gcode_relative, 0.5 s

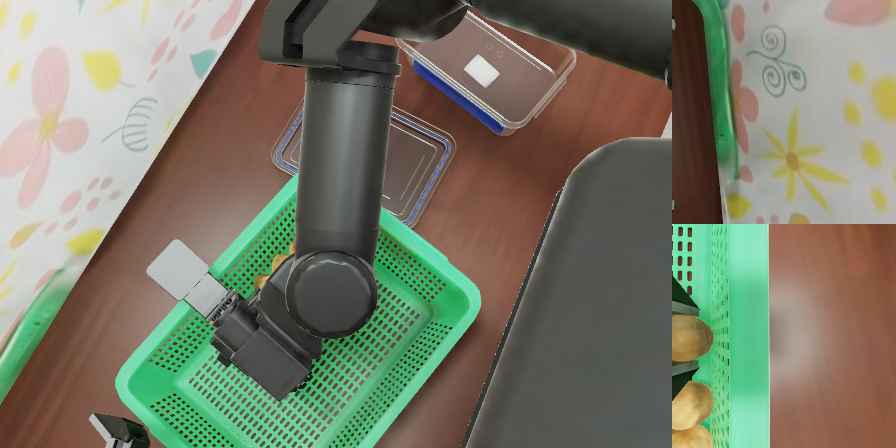R 299 40 25, 25 -6 -97, -24 -97 -1, 34. L 362 228 222, 81 -12 -57, -14 -99 0, 107. Camera 176 39 840, 10 -19 -98, -89 -45 0

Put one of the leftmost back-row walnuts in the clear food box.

T1 G91 G1 X-5.8 Y-0.1 Z22.1 A-0.5 B0.1 C-0.2 S10.9
